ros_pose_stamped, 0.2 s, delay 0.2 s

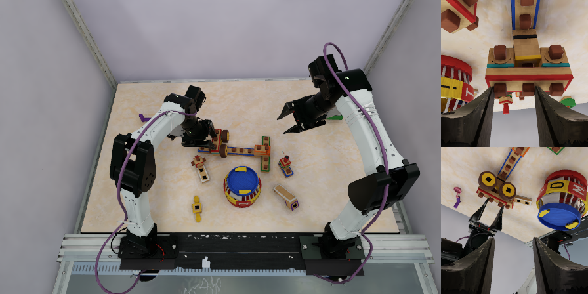R 321 -148 268, 21 32 -92, -88 -35 -32, 44. L 358 92 106, 4 -24 -97, 99 -11 7, 45. Camera -157 25 959, 50 4 -87, 1 -100 -4
right_pose: {position: {x: 0.3209, y: -0.1481, z: 0.2678}, orientation: {x: -0.820, y: 0.537, z: -0.002, w: 0.196}}
right_gripper: {position: 0.0442}
left_pose: {position: {x: 0.3579, y: 0.0925, z: 0.1059}, orientation: {x: 0.741, y: 0.660, z: -0.064, w: 0.104}}
left_gripper: {position: 0.0452}

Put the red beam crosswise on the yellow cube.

right_pose: {position: {x: 0.3209, y: -0.1481, z: 0.2677}, orientation: {x: -0.820, y: 0.537, z: -0.001, w: 0.196}}
right_gripper: {position: 0.0447}
left_pose: {position: {x: 0.3611, y: 0.0935, z: 0.1119}, orientation: {x: 0.740, y: 0.662, z: -0.079, w: 0.090}}
left_gripper: {position: 0.0317}
